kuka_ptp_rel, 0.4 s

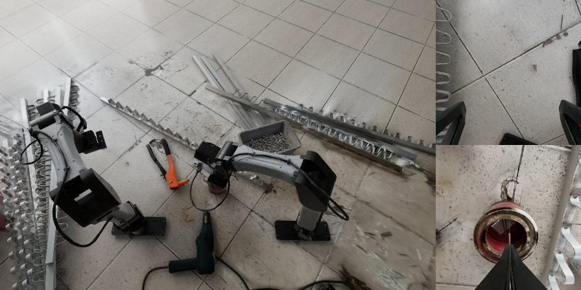R joints 63 103 78 -57 2 -3, 168 8 87, 9 11 -99, 91 -42 3, 1. L joints 39 81 78 -74 3 13, 225 480 193, 21 10 -97, 43 -90 0, 98. Camera -154 0 911, 50 2 -87, 3 -100 0

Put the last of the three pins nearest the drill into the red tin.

R: PTP_REL {A1 0.22, A2 -0.04, A3 -0.14, A4 0.07, A5 0.41, A6 0.16}
R: GRIP(0.0)
L: GRIP(98.2)
